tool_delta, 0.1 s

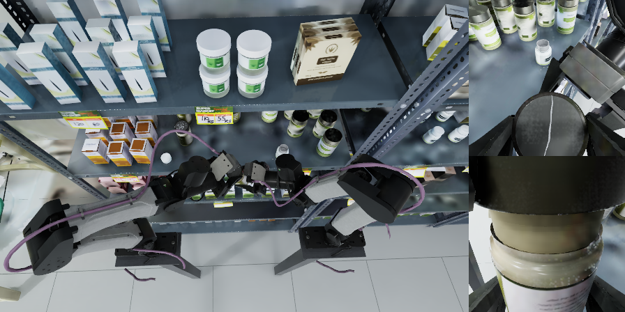R 20 807 356, -91 34 24, 16 -23 96, 57. L -5 731 343, 72 48 50, 57 2 -82, 54. Camera 905, 0 88 48, 100 0 0

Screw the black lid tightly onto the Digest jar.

R501500500500500500486 L492499505500496499486
